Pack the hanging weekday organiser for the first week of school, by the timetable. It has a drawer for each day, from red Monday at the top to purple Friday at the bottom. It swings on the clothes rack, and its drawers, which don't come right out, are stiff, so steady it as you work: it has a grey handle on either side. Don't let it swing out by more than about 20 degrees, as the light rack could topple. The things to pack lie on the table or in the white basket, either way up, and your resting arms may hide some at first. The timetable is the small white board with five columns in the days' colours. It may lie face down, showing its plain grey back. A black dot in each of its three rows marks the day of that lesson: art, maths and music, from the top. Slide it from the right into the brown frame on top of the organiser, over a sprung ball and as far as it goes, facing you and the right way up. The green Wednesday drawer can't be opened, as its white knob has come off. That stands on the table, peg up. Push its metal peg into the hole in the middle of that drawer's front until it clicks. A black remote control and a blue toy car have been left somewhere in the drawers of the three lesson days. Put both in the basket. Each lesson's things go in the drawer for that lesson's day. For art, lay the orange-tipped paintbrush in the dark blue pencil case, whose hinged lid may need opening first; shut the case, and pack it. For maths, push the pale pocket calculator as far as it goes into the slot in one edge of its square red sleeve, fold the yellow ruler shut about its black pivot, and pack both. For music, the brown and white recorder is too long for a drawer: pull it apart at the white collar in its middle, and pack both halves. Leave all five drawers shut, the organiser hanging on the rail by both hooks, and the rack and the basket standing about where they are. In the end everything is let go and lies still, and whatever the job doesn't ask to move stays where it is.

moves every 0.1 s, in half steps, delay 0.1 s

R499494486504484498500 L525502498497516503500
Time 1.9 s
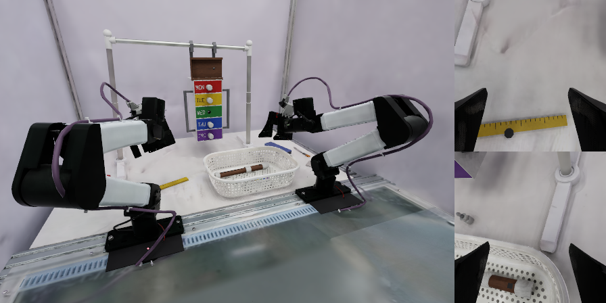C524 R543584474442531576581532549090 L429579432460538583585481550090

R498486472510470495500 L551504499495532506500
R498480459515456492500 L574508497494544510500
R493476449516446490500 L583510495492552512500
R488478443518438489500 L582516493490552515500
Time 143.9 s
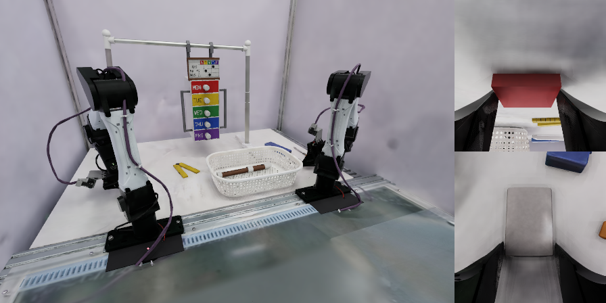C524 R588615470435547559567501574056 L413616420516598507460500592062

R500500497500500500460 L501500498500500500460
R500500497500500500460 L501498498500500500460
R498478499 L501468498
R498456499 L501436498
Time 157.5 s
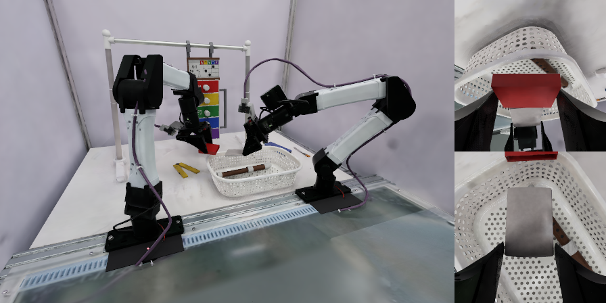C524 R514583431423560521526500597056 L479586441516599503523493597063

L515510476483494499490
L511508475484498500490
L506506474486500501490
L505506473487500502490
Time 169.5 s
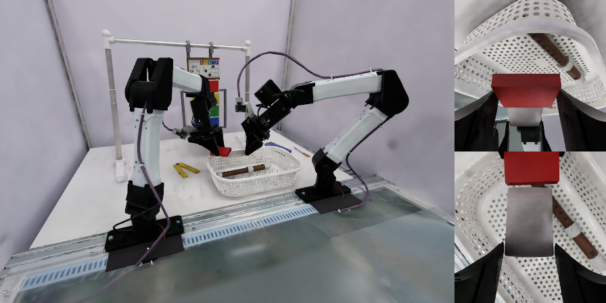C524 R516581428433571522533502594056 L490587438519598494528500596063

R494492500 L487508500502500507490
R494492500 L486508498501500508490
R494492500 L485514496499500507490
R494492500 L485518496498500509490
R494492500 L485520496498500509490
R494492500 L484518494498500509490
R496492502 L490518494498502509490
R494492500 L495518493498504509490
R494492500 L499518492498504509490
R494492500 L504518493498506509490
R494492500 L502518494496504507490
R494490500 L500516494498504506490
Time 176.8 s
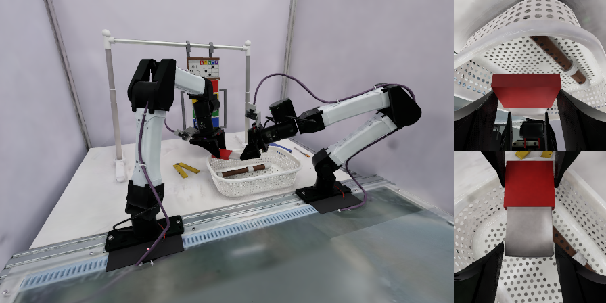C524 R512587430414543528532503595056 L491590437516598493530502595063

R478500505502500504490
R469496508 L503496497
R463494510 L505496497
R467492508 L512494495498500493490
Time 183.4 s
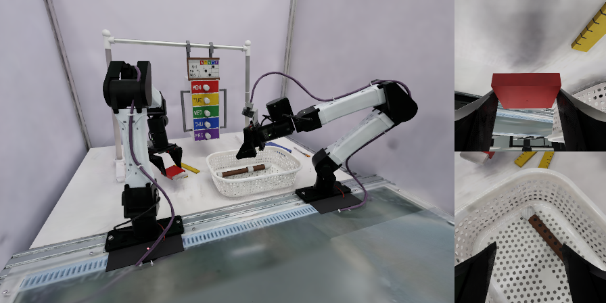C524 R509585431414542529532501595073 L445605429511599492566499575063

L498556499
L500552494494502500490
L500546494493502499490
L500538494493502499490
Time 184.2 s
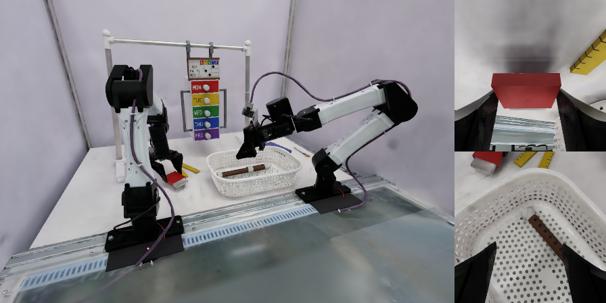C524 R509585431414542529532501595073 L445612430510599493567498574063

L502534486490502499490
L500528487490502499490
L500524487493502499490
L502522486493502499490
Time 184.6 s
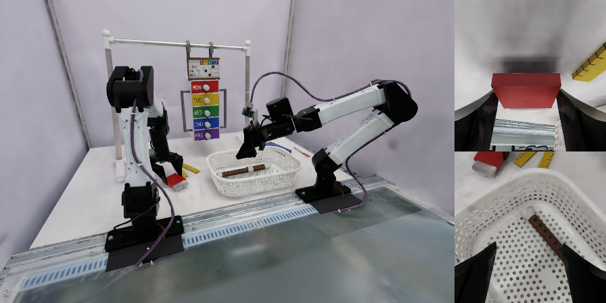C524 R509585431414542529532501595073 L445614430510599493567498574063

L502522486493500499490
L502520486491500498490
L502518486493500499490
L501512490493500499490
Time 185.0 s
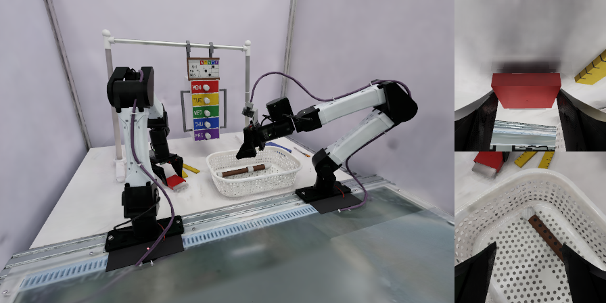C524 R509585431414541529532501595073 L445616429511599491567500574063

L501504496
hold
hold
hold
L500500500500500500515
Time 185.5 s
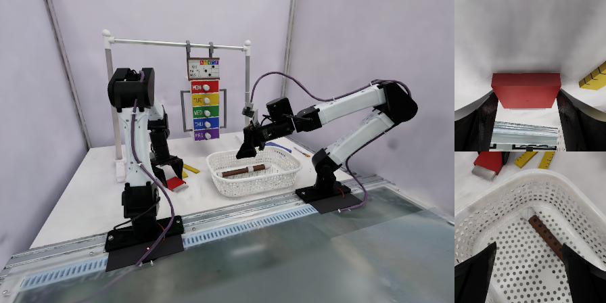C524 R509584431414541529532501595073 L445617429511599490567500574063

L500500500500500500515
L500498500500500500514
hold
hold
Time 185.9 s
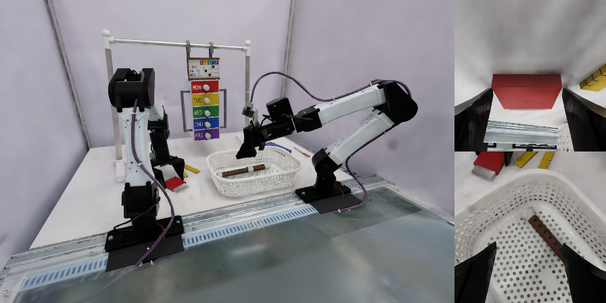C524 R509584431414541529532501595073 L445617429511599489567501574076

hold
hold
R498484527502502504466 L502478501
R494470553504502508466 L502458501
R493456573505504512476 L500444503
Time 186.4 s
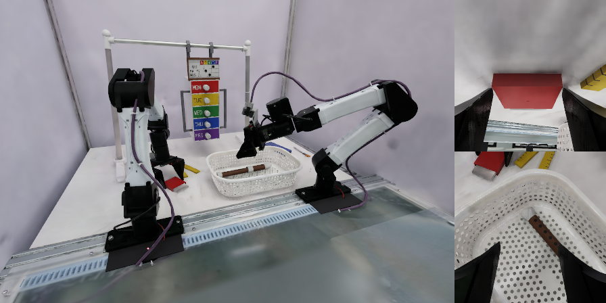C524 R509584433413541529533503595041 L445616428511599488567502574076

R489444585508504515500 L507430514512500502500
R481434578510500516500 L513422519519502506500
R478428576511496518500 L519420521525502508500
R478428578513496519500 L525424529531500510500
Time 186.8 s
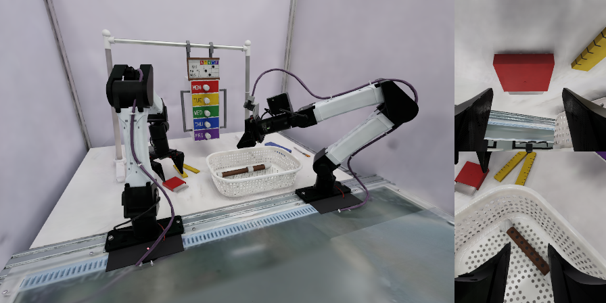C524 R509579446413536535539503592040 L445607431510599494568498574076

R480428580514496517500 L531432534535498511500
R479430577514496517500 L530440539536496510500
R480428580514496517500 L529440546541494511500
R480426583514498517500 L529438553543494511500
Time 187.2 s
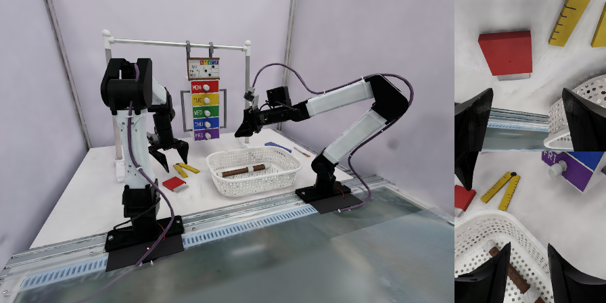C524 R508572458412528538540503592040 L450599433505600506570492571076

R481428581514498517500 L528438560545494512500
R483426582514500517500 L528434566548494512463
R484428584514500517500 L528432569551492511463
R487428583514500517500 L528432569552492510473
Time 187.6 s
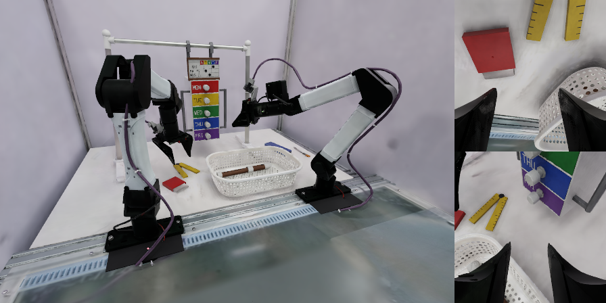C524 R506565470411521540542503591040 L454593438500598521571486569041

R487430586514500517500 L528428569555492510500
R489430587514500517500 L529424571555494510500
R489432585513502516500 L527422573555494510500
R490430586511502518500 L529420574556494508500
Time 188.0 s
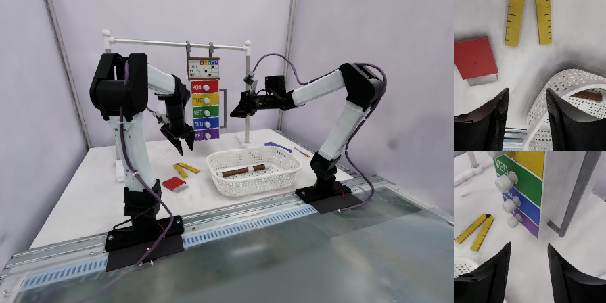C524 R504557483410512543543501590040 L459586443495593537573478565040

R491430584510502519500 L530416576558492509500
R493434586509504518500 L530416573557492507500
R495450561507502514500 L533404578562492508500
R499466536504500508500 L537394584569492508500
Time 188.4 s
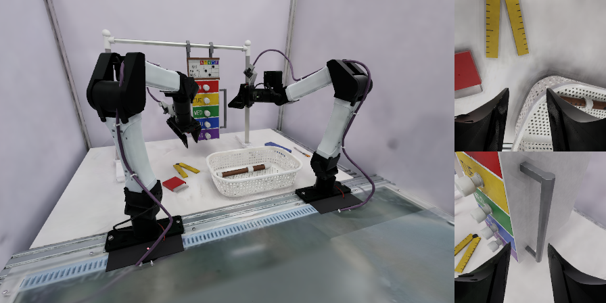C524 R502550494411504545545501589040 L463580449490585552575472560040

R501478517 L527404573559492505500
R502482513 L532396574563492503500
R504484517 L530390576566492503500
R504484517 L525400566558492502500
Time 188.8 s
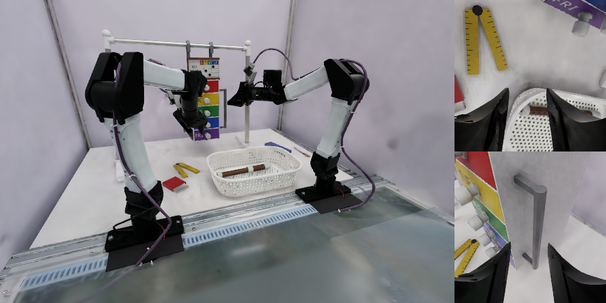C524 R502549494410503544544501590040 L467573456485573567577466554040

R504488517 L534390568563494503500
R502498510 L533384570566494506500
R500504503 L528396560557496504500
R500504500 L532396558558496502500
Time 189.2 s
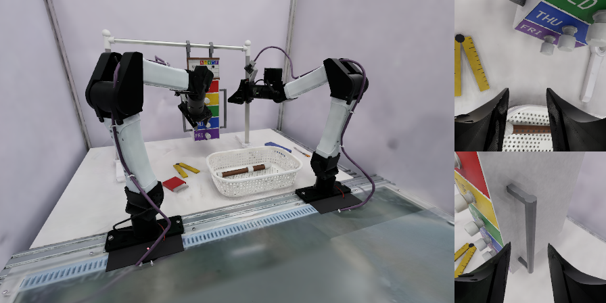C524 R503547496410501545545501590040 L472565462483557580580460545040

L526402556556496502500
L526404553554496504500
L523424541543496502500
L520436535538496501500
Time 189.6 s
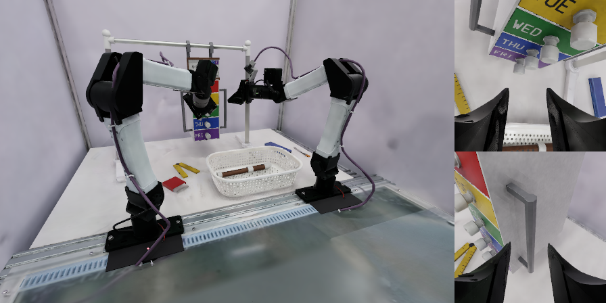C524 R503547496410501544544501590040 L475555468482541589581455537040

L518448531533496502500
L519454530530498502500
L519462527527498502500
L517466523526498501500
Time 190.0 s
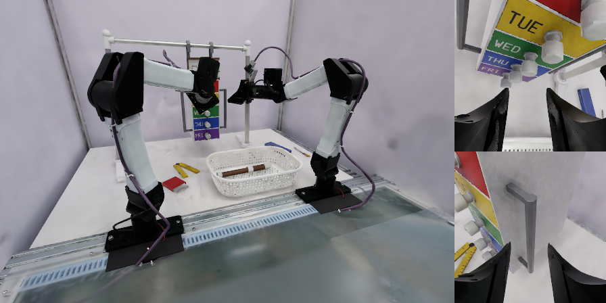C524 R503547496410501544544501590040 L477550471481532593582453533040

L516468521524498499500
L516468519524498499500
L517468517524498499500
L517472514520498498500
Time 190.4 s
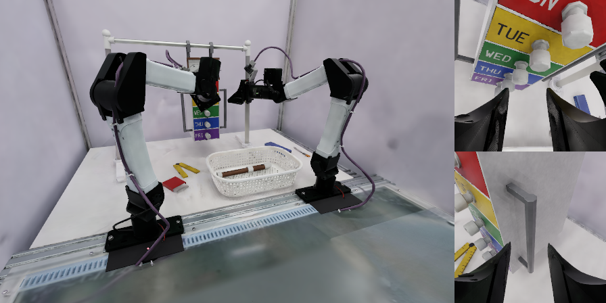C524 R503547496410501544544501590040 L478548473480525595583453530040

L514478512515500497500
L511482509514500496500
L509482508512500495500
L509482505512500495500
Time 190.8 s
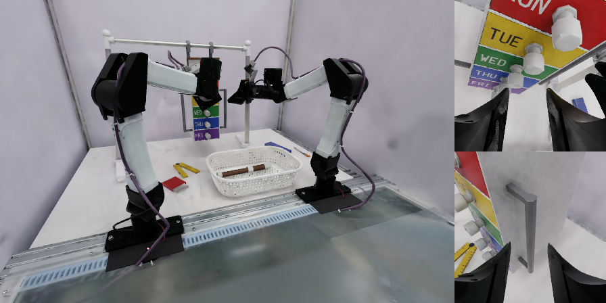C524 R503547496410501544544501590040 L479547474480523595583453529040

L509486505512498495500
L507488504510498495500
L507488504508500496500
L505490504505500497500
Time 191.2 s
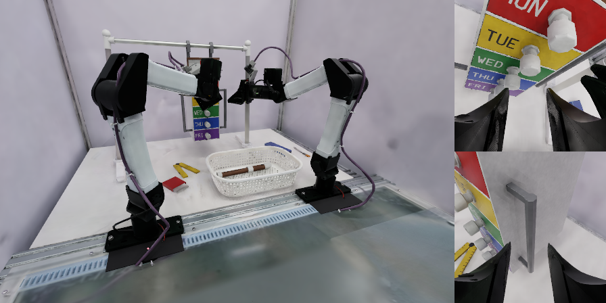C524 R503547496410502544544501590040 L480546474480520596583451528040

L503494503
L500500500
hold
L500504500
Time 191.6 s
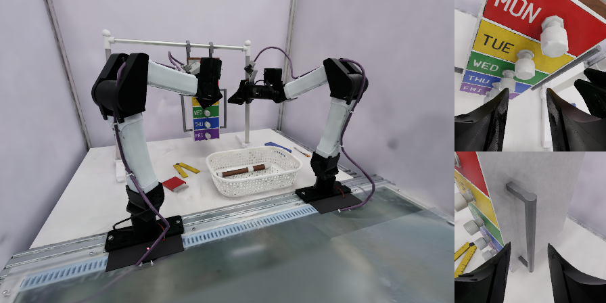C524 R503547496410502544544501590040 L480544475480518596582449527040

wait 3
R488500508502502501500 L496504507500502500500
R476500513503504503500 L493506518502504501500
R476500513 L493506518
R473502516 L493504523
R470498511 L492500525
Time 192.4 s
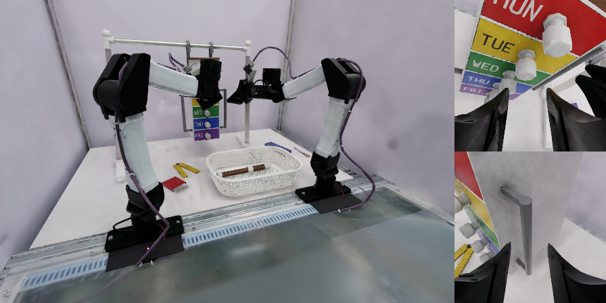C524 R501548498411503546546501589040 L479546476480518596583451527040

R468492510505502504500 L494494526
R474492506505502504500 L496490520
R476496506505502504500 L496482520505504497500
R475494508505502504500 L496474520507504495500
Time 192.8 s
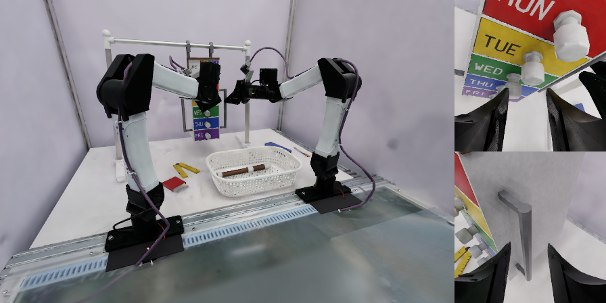C524 R499548500411503546546501589040 L479549478480520596584452527040

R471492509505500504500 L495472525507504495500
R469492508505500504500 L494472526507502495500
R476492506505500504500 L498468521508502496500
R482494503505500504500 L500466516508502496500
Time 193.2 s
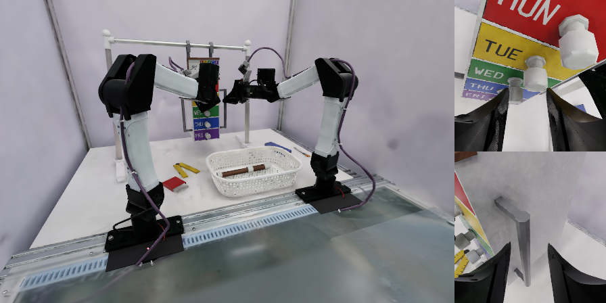C524 R496548501411502546546501589040 L478550481480521596583452527040

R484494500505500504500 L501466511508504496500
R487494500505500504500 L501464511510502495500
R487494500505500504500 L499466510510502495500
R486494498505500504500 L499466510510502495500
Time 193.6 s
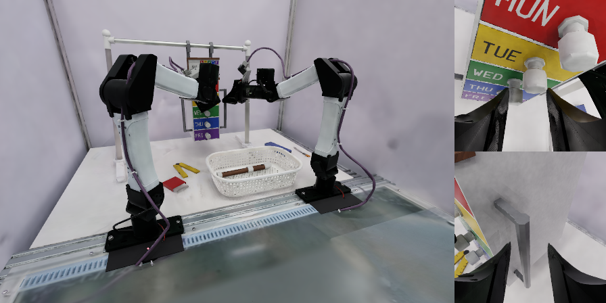C524 R496548501411502546546501589040 L478549481481520596584452527040

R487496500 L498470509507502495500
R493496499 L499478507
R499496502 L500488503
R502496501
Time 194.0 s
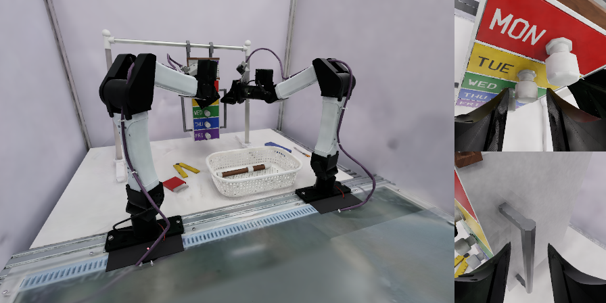C524 R494547501411500546546500589040 L478545482482517597583449524040

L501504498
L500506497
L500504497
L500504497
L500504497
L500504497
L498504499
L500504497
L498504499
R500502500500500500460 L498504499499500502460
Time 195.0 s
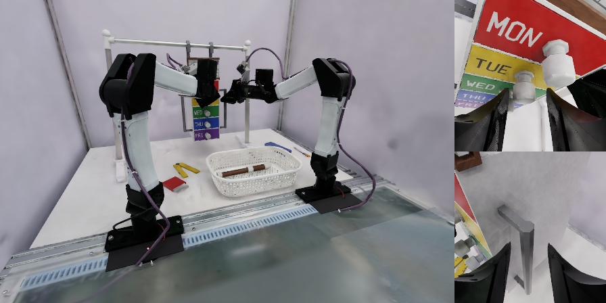C524 R494547501411500546546500589040 L478545482482517597583449524040

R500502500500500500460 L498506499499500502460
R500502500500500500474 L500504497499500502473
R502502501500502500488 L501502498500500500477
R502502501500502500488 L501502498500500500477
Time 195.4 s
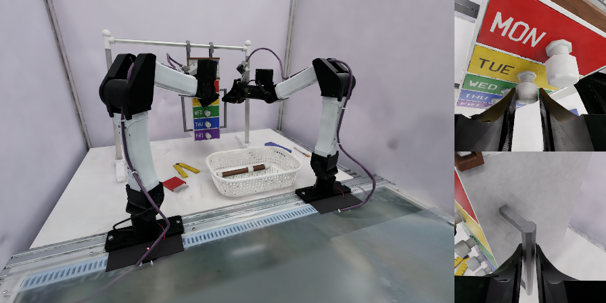C524 R494547501411500546546500589012 L477545482482518597583450525024

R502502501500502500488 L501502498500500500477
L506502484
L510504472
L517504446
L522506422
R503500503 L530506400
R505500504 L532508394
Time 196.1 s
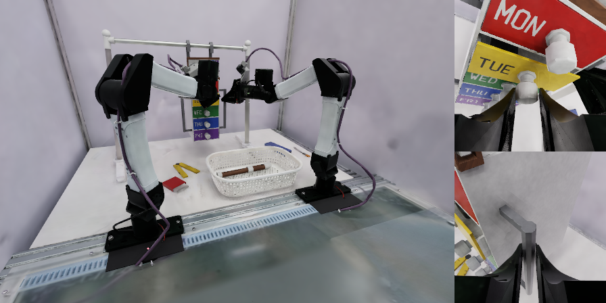C524 R494547501411500545545501589012 L479545475480515597582449525024

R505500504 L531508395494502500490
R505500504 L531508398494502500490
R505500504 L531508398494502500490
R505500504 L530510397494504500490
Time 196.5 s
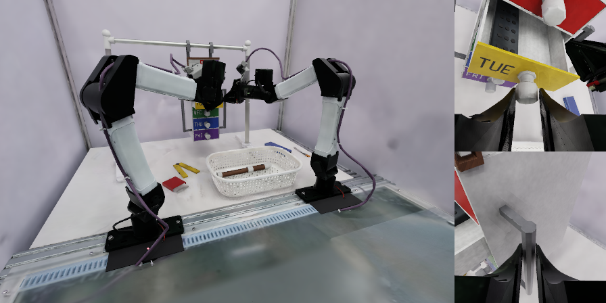C524 R494547501411500545545501589012 L483545462479515597582449526024

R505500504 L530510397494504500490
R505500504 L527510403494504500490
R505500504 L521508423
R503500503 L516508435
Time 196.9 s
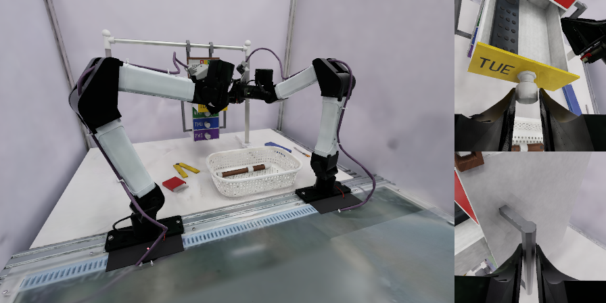C524 R494547501411500545545501589012 L488545449480516597582449526024

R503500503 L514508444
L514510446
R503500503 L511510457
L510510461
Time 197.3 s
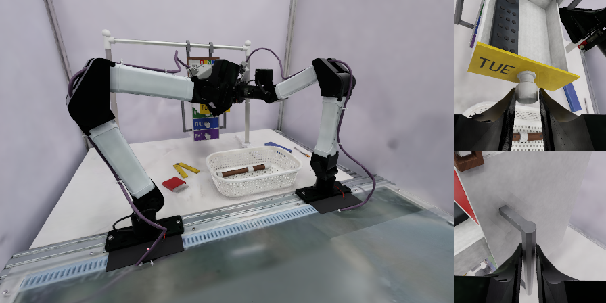C524 R494547501411500545545501589012 L489545444480516597582449526024

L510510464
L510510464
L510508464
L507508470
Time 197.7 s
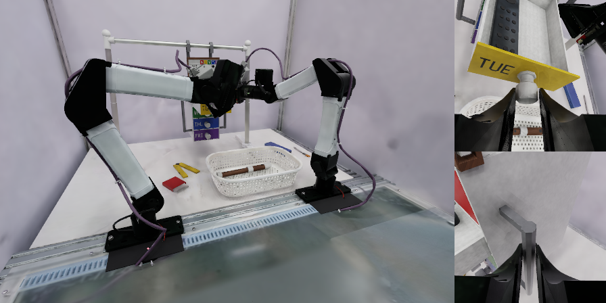C524 R494547501411500546546501589012 L490545441480516597582449525024

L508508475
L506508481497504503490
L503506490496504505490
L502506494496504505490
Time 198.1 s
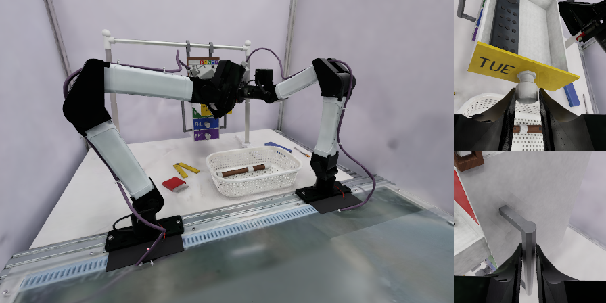C524 R494547501411500546546501589012 L490545440480516597582448525023

L502506494497504503490
L502506494497504503490
L502506494497504503490
L502506494497504503490
L502506494497504503490
L502506494497504503490
L502506494497504503490
L502506494
L502506494
L500506494
L500506494
L501506496
L501506496
L501506496
L501506496497502503517
L501506496497502503517
L501506496497502503516
R495502496 L496504499
R494504492493494502490 L492502501
